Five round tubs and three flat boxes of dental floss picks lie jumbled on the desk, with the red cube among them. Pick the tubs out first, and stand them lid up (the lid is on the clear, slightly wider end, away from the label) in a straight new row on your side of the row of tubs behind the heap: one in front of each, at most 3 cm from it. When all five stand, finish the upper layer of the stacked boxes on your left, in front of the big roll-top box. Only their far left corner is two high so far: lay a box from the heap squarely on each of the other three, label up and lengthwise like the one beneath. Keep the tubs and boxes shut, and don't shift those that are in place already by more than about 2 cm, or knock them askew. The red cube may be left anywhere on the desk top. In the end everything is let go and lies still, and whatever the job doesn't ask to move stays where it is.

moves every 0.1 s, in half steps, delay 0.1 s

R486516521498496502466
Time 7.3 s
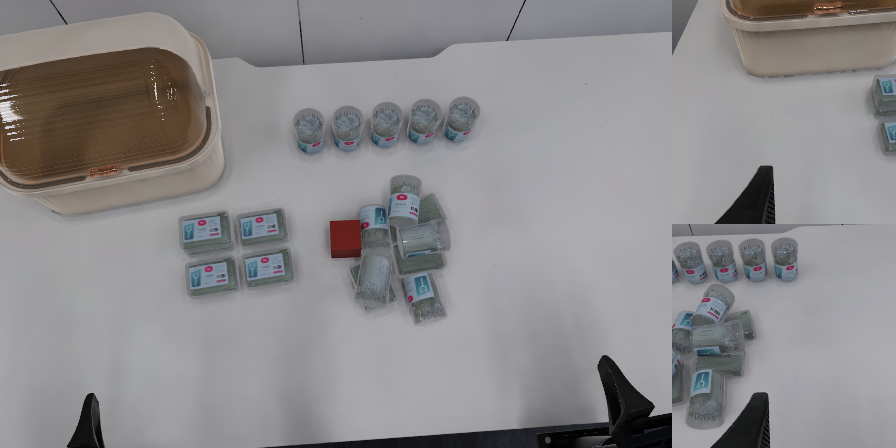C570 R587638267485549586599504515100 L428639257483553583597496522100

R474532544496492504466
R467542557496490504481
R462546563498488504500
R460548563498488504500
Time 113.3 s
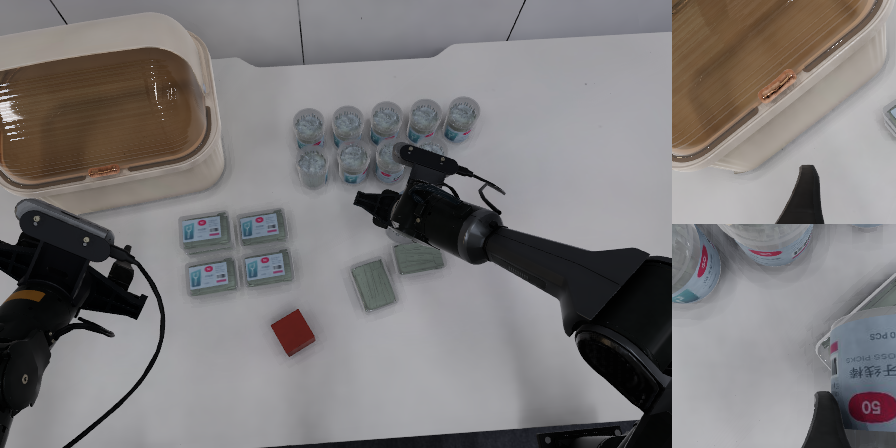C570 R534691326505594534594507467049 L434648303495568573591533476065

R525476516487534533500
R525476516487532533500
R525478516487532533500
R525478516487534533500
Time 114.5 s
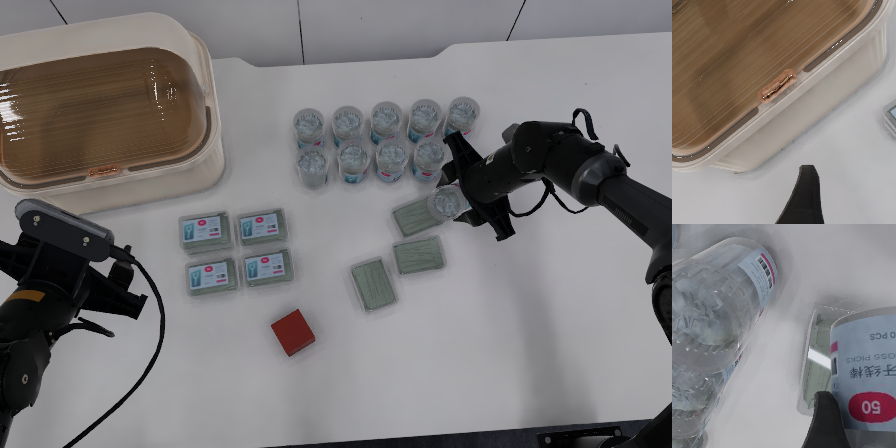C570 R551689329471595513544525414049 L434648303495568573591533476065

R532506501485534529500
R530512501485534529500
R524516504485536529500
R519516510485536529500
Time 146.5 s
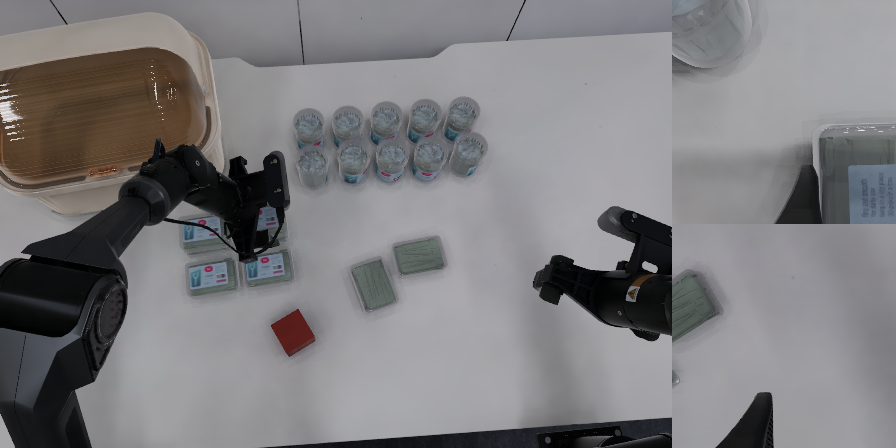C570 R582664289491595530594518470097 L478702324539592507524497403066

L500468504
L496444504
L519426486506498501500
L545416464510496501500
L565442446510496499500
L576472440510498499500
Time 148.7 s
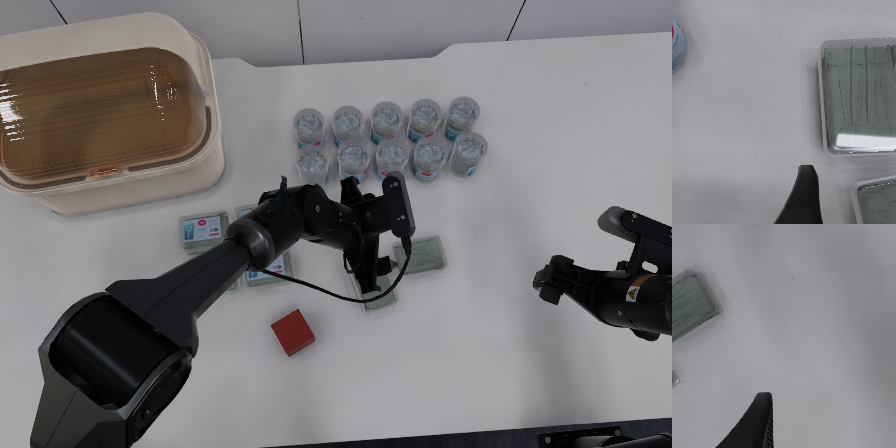C570 R582664289491595530594518470097 L526688311553584513525499403066

L540506498499498494500
L534504497499498494500
L532502499
L530500499
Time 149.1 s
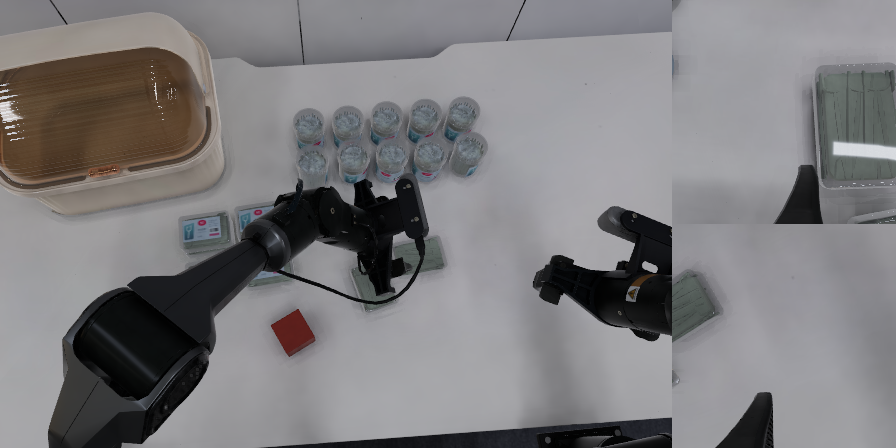C570 R582664289491595530594518470097 L530690311555583512525497403066

L528500498498500496500
L528500498
L524500498
L520500496
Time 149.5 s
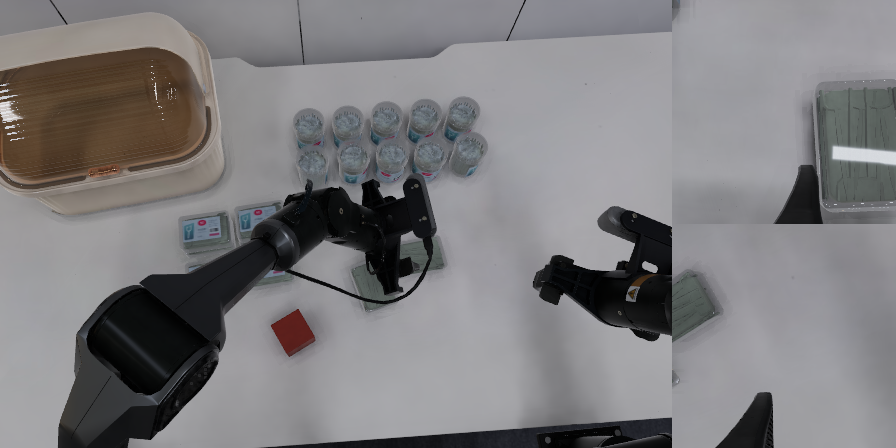C570 R582664289491595530594518470097 L533691311555582512525497403066

L514498495
L512496495
L512496497
L510496497
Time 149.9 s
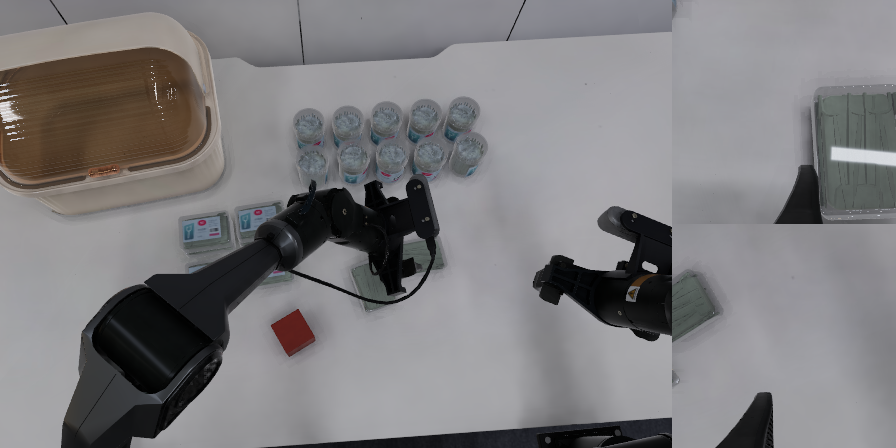C570 R582664289491595530594518470097 L534691311555582512525497403066

L508496497
L506498499
L504498500
hold
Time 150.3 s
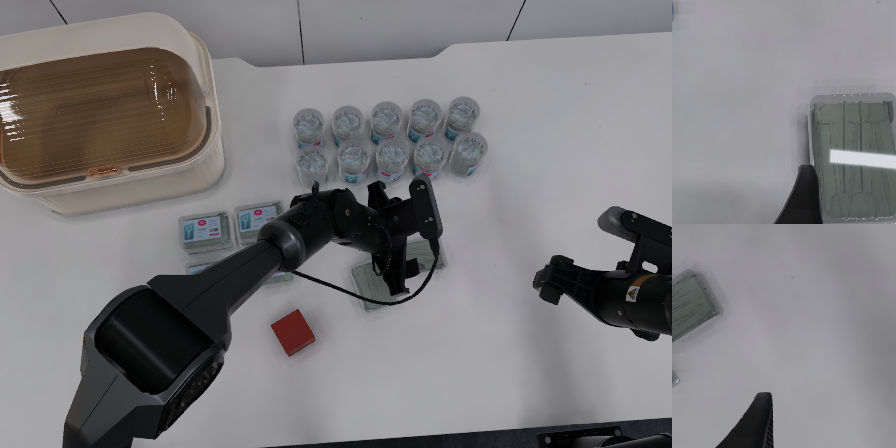C570 R582664289491595530594518470097 L535691311556582511525496403066

hold
hold
L512526501500500498518
L522546504500500498518
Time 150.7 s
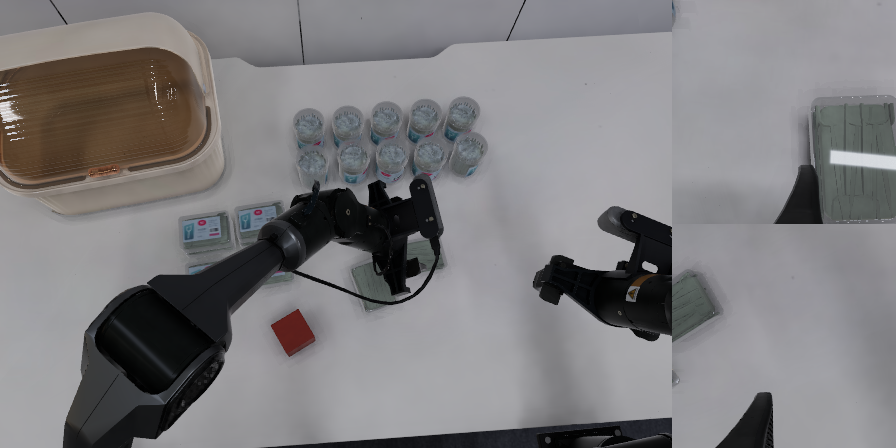C570 R582664289491595530594518470097 L535691311556582511526496403070

L526554506502500498508
L518536506
L515526507
L515522507
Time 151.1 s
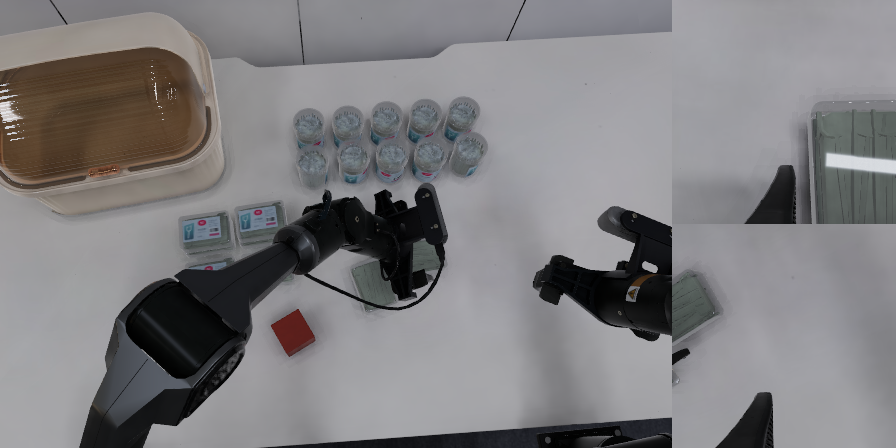C570 R582664289491595530594518470097 L539699311557582511526495404083

L513524507
L512524505
L510520505
L507516507
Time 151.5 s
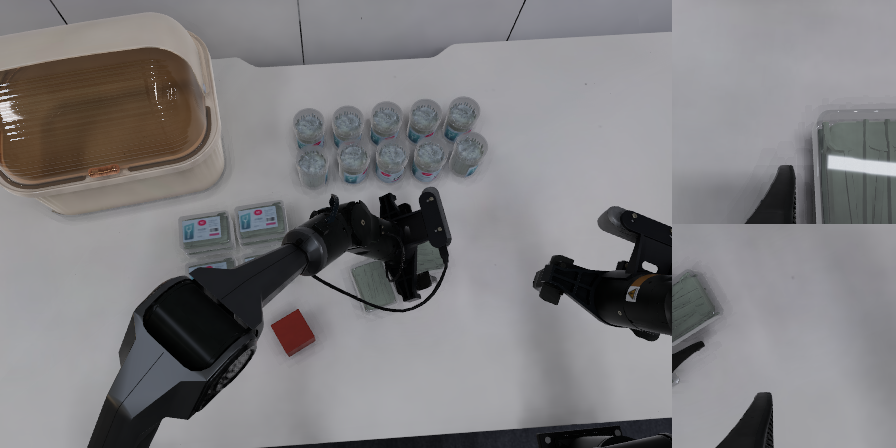C570 R582664289491595530594518470097 L541703311557581511526495404083

L507514507
L508514505
L508514505
L506508505
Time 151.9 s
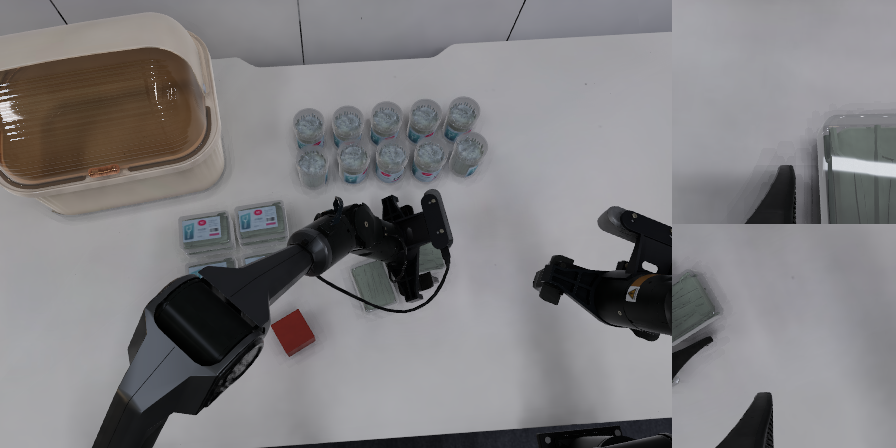C570 R582664289491595530594518470097 L542706311557581511526495404083

L502502504
hold
L500498504
hold
L500498504
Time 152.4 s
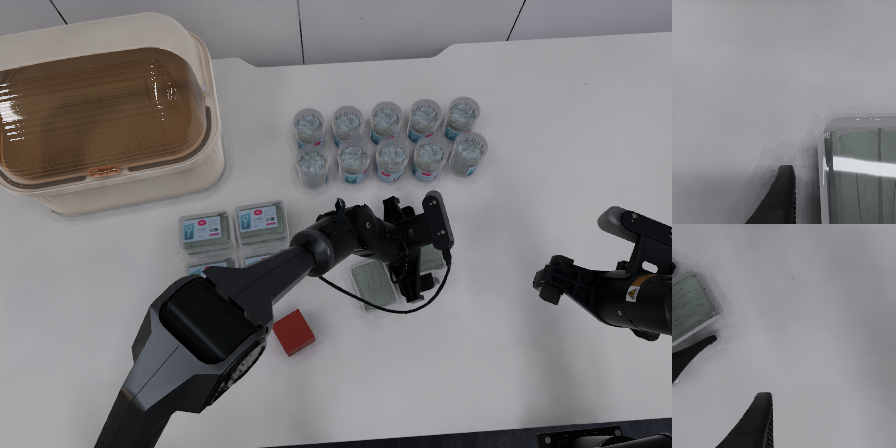C570 R582664289491595530594518470097 L542707311557581511526495404083

hold
hold
hold
hold
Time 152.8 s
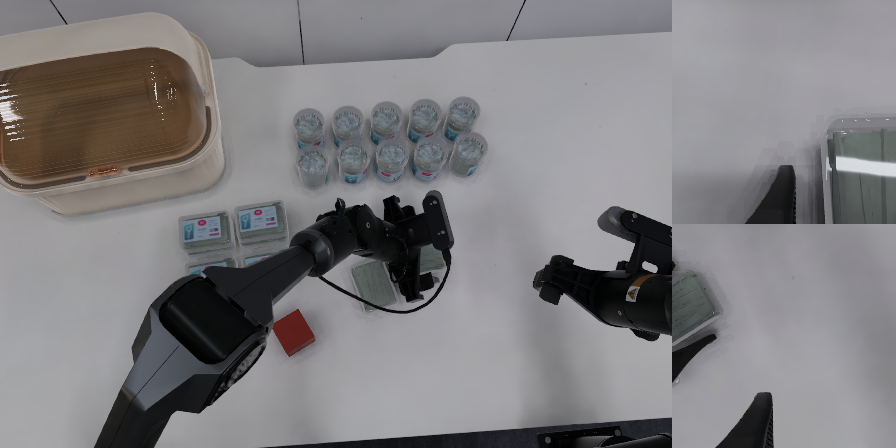C570 R582664289491595530594518470097 L542707312557581512526496403083

L500498500500500500495
L500498500500500500495
L500498500500500500490
L500498500500500500490
L500498500500500500490
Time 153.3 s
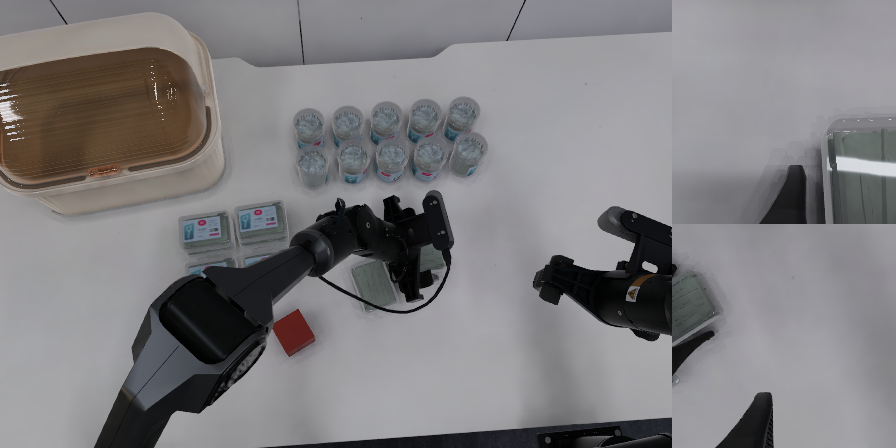C570 R582664289491595530594518470097 L542707312557581512526496403072

L500498500500500500490
L500500500500500500490
L500498500500502500490
L500500500500502500490
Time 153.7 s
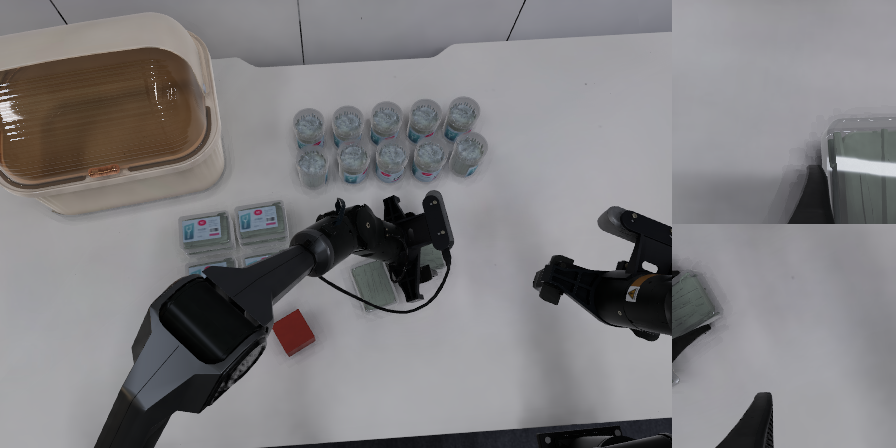C570 R582664289491595530594518470097 L542707312557581512526496403057

L500500500500500500490
L500500500500500500495
L500500500500500500495
L500474498500502502495
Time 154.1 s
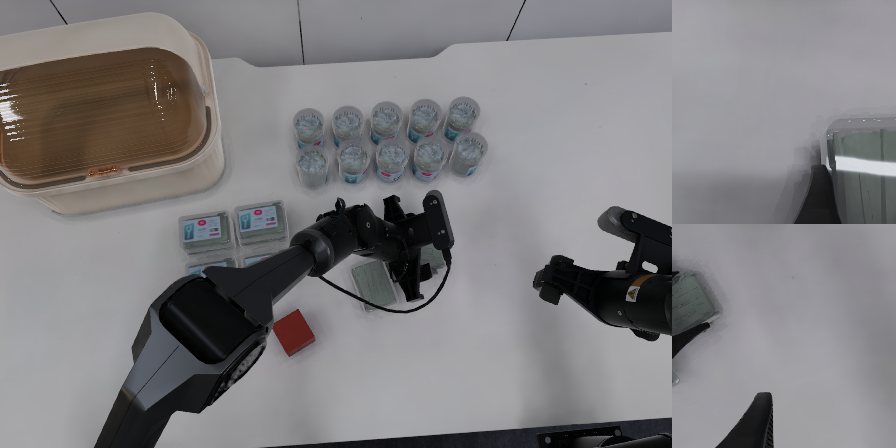C570 R582664289491595530594518470097 L542707312557581512526496403055

L498448498502502502505
L494424495514508505500
L493412491525516508500
L489430485535522513500
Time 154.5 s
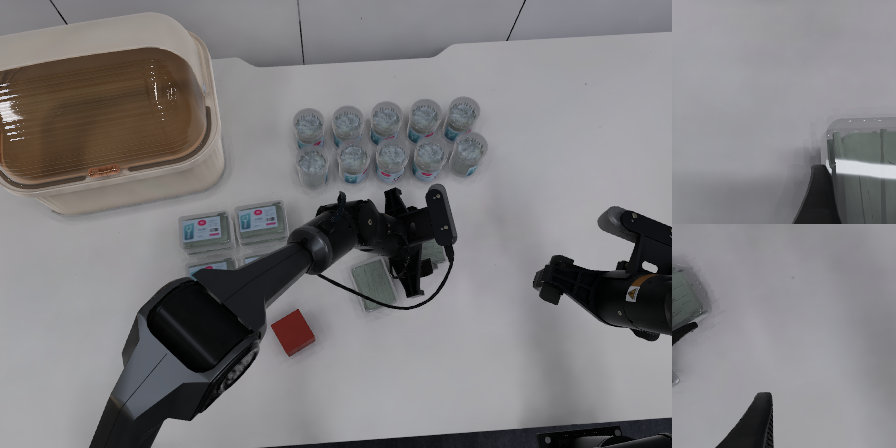C570 R582664289491595530594518470097 L542700313556582515523502403056

L485452483537526515500
L483468486539526515500
L483470492541526514500
L484468495543526514500
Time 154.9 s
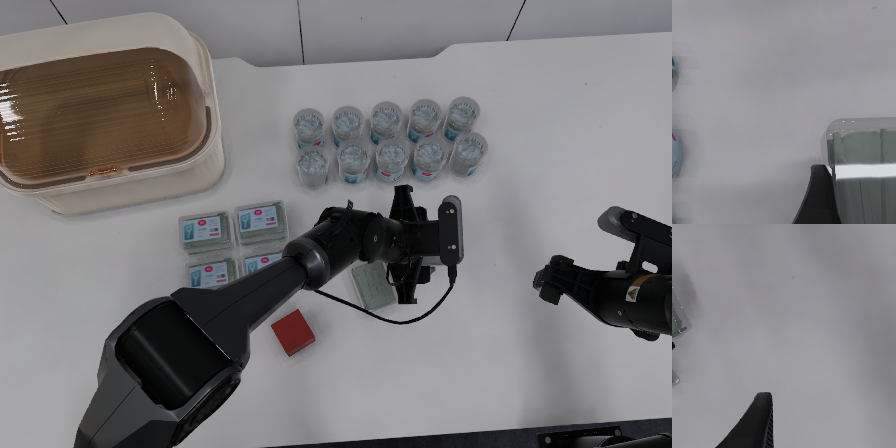C570 R582664289491595530594518470097 L539692309552583522508521403056

L484466495543526514500
L485466493543526512500
L485464493545528512500
L485464493545528512500
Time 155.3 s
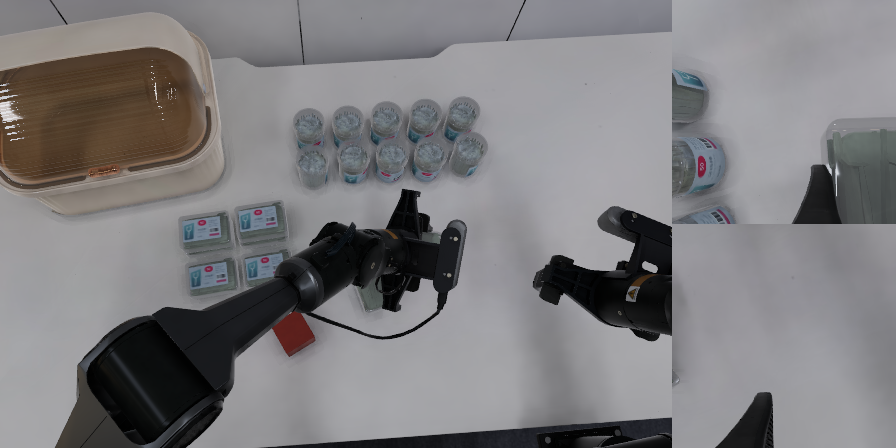C570 R582664289491595530594518470097 L536688308550580532491542410056

L484464495545528510500
L482464494543528510500
L482464494541528508500
L484462495541530508500
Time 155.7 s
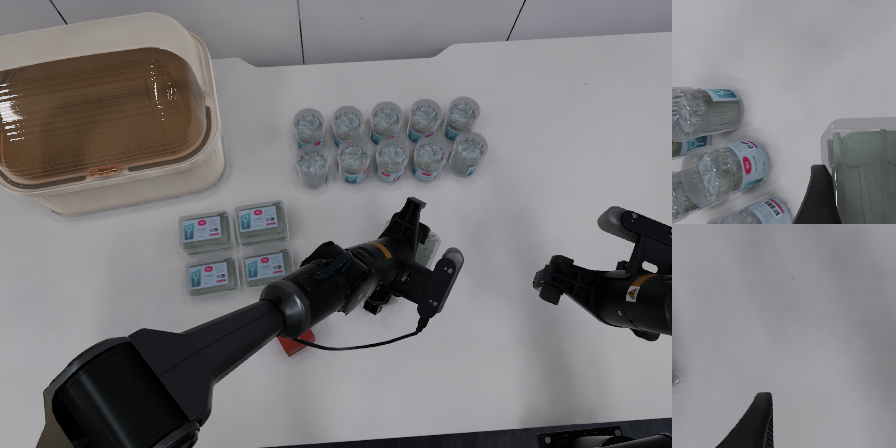C570 R582664289491595530594518470097 L532684307551575543471562427056

L484462495543532508500
L485462493541532508500
L485462493541534508500
L483462492542534506500
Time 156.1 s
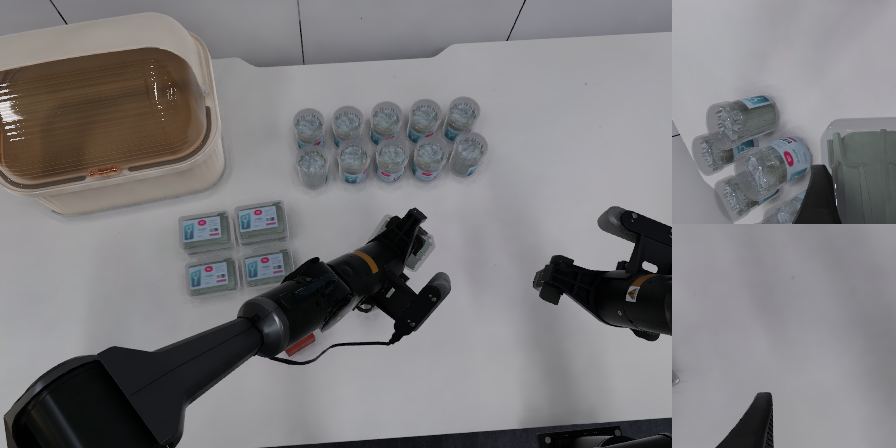C570 R582664289491595530594518470097 L529680306555568548458572445056

L480462494542534506500
L480462494540534506500
L478462496538532505500
R472490504499498516500 L478462494536532503500
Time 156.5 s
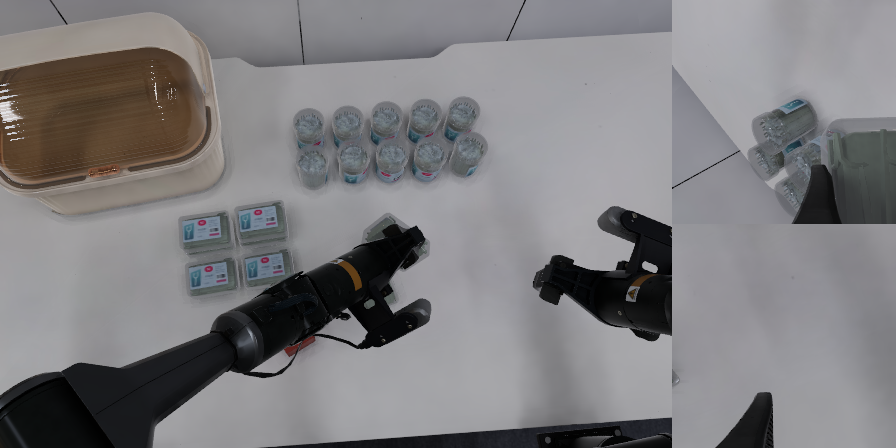C570 R582664289491595530594518470097 L525675305562560550444579475056

R441478507499494530500 L479464492536532503500
R443478507500494528500 L485472493528524502500
R437472510499492534500 L485474491528524502500
R429468510497492538500 L481472490530526503500
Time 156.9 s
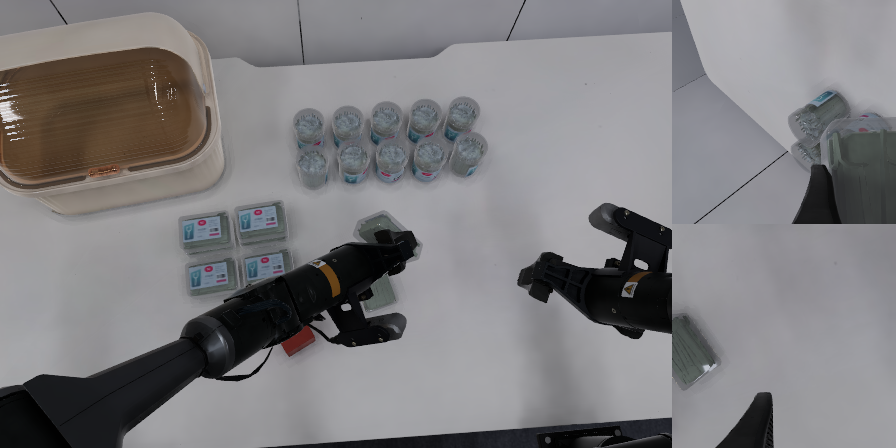C570 R574662290477593530591531473097 L521671305568553550440580497056

R441472509497494532500 L485476493524522502500
R435468508497492534500 L485474491526524502500
R429464510497492538500 L481470488528528502500
R443470509497492530500 L485474489524522502500
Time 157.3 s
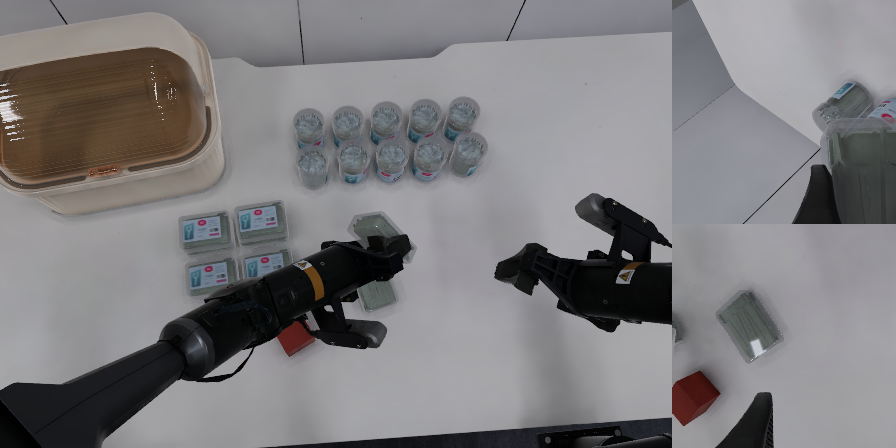C570 R563658291459587527585548476097 L518667305574548548439577516056

R439466511499492534500 L483474484526524504500
R431462510498492540500 L481472482530528505500
R445468509499494532500 L485478485522524502500
R441462511499492534500 L483476484524526502500
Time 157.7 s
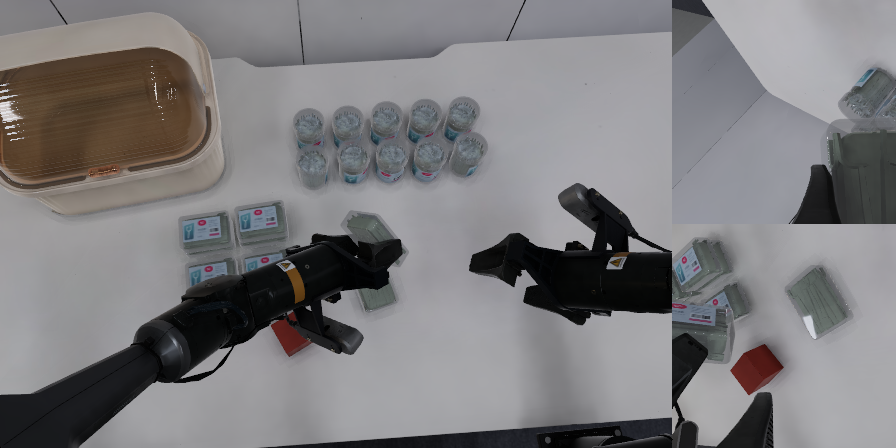C570 R553655292443578525575562478097 L515664304578544544440571536056

R433456512498490540500 L479474482528528502500
R447464509499492532500 L483478482522522502500
R441460509499492536500 L484478480526524504500
R431456510498490540500 L480474478530528505500
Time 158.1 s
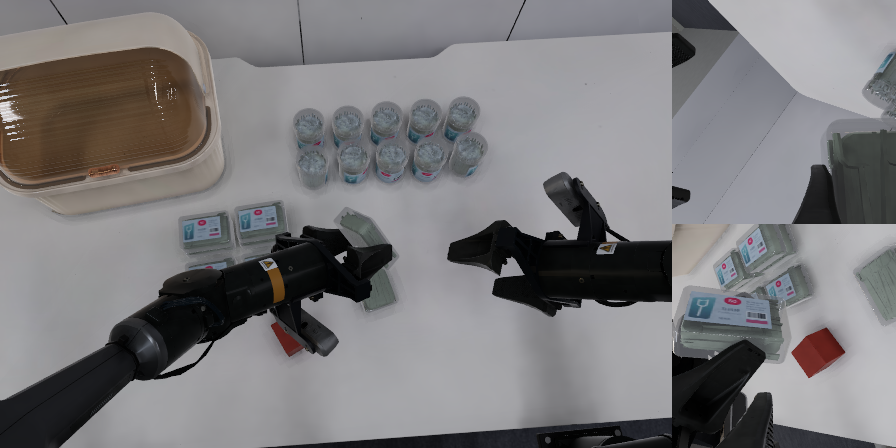C570 R545651294430567522564574480097 L513660303583541539444565552056

R425448509500488546500 L476472474534532505500
R427448508500488544500 L476474474532530505500
R441454505501490536500 L482478476524526504500
R449466506500492528500 L486484479518520504500
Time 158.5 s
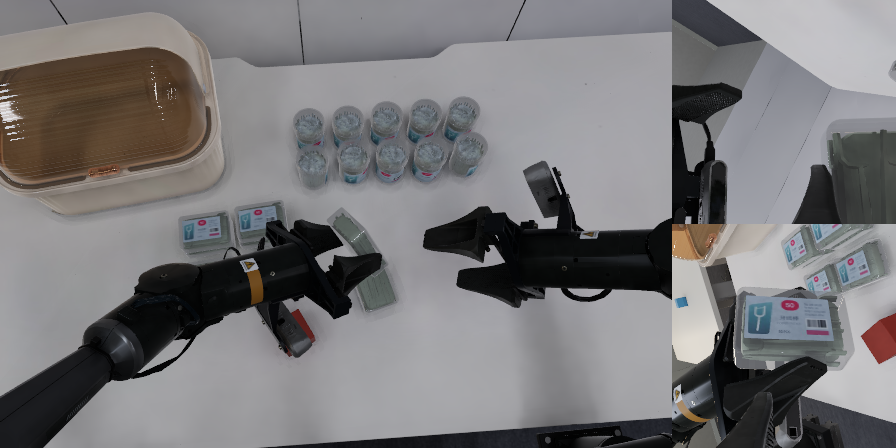C570 R535647296417553519549585481097 L510656301587537533451553569056

R455474504500494522500 L487486483514516503500
R461478505500494518500 L489486485512514501500
R467482507503496516500 L491488487510512501500
R473484510503498512500 L495488490510510499500
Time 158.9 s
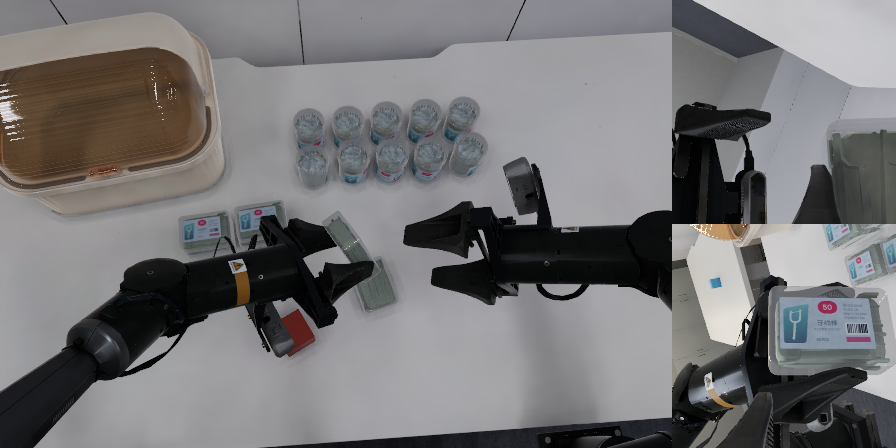C570 R528644295411544515541589482097 L508654300588537529455547576056

R477486510503500510500 L495488490508508499500
R477488508501500510500 L495488492508508499500
R479488510501500510500 L495488492508508499500
R479488508501500510500 L495490492506508499500
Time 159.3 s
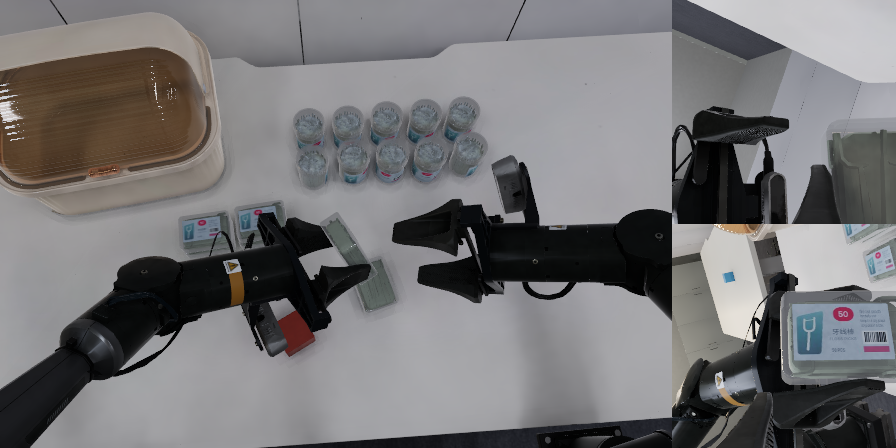C570 R525644296409540514537591482097 L507653299589536527458543580056

R485488509501500508500 L497490492504506498500
R491490507 L499492494
R495492508 L499492494
R495492506 L498492496
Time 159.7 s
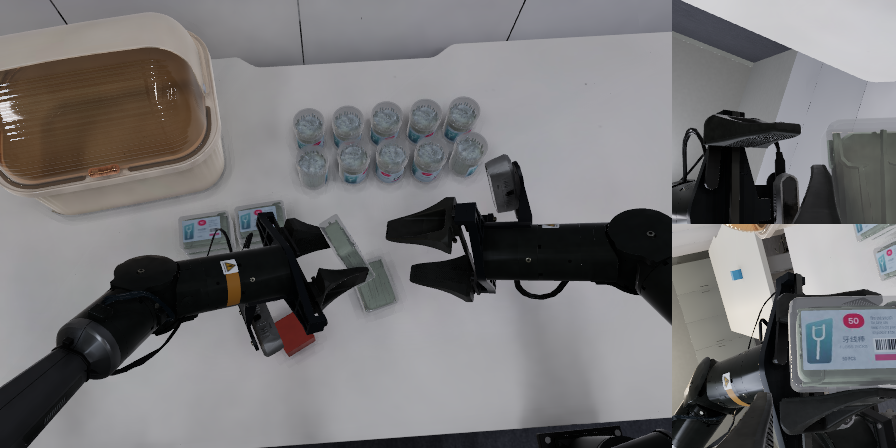C570 R523643296408538514535592482097 L506653299590536526460542581056

R495492506 L498492496
R495492506 L500494496
R495492506 L500496498
R498494504
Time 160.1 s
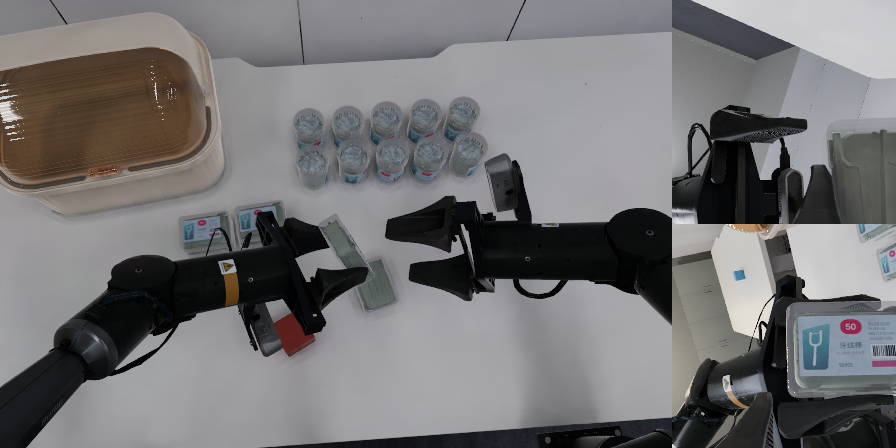C570 R522643297408537515534592482097 L506652298590535525461542582056

R498496502
hold
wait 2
R478508502
R460516502
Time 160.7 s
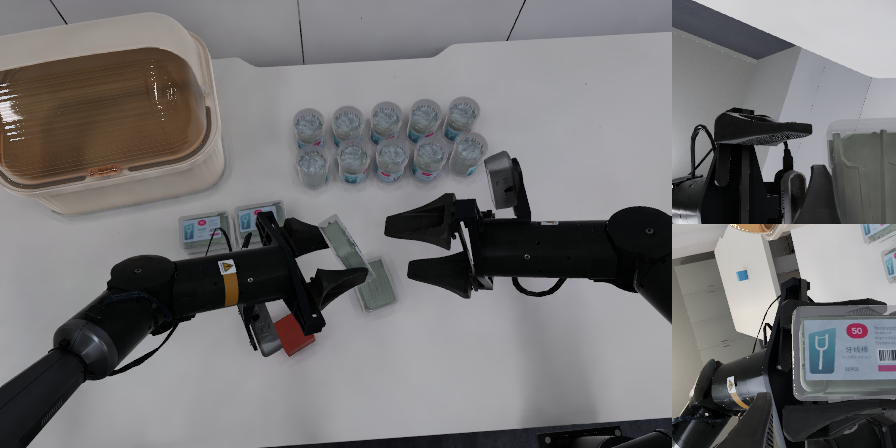C570 R521643297408536514533593483097 L506652298590535525461541582056

R463518505
R467516509
R469514509
R471512507
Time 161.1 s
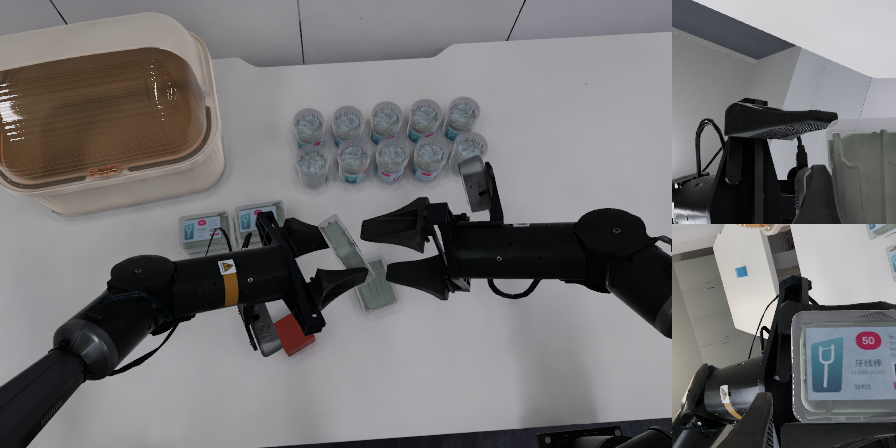C570 R515645297408536513533593482097 L506652298590535525461541582056

R477510508
R481508506
R483508507
R485506507
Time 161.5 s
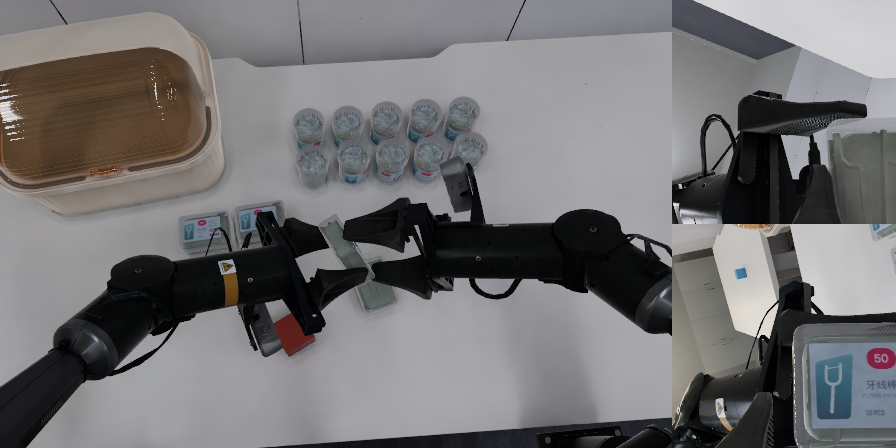C570 R511647298408536514533593482097 L506652298590535525461542582056

R485506507
R486506505
R492504503
R496504504
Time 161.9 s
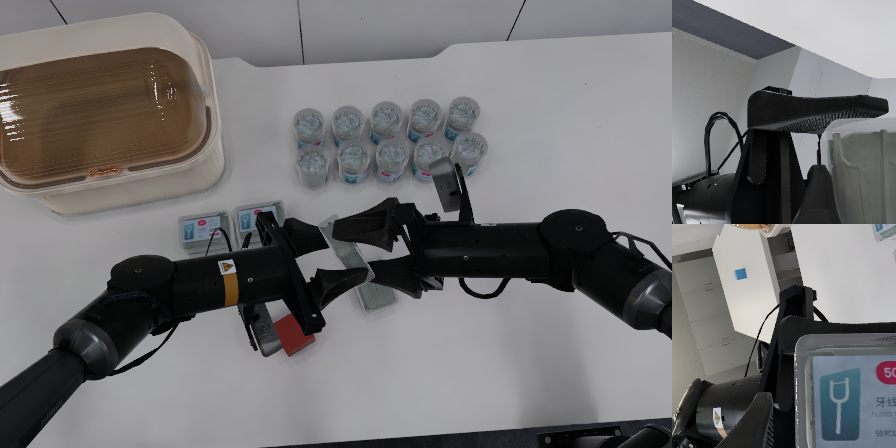C570 R508648298408536514533593482097 L506652298590535525461542582056

hold
hold
hold
hold
